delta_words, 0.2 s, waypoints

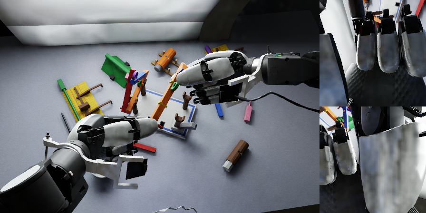R 36 452 253, -96 -28 -11, 29 -86 -41, 18, tips 23 94 79, 27 54 85, 23 74 8, 40 72 -2, 58 70 -13. L -22 476 171, 75 -7 66, -28 87 41, 32, tips 35 -100 70, 36 -47 77, 15 -76 6, 30 -74 -6, 46 -72 -18. Camera 744, 0 92 40, 100 0 0

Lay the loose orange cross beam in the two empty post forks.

R right 0 tipaway 0 close 18t500500500 L right 8 down 2 away 4 tipaway 0 close 2t500500500i500501500
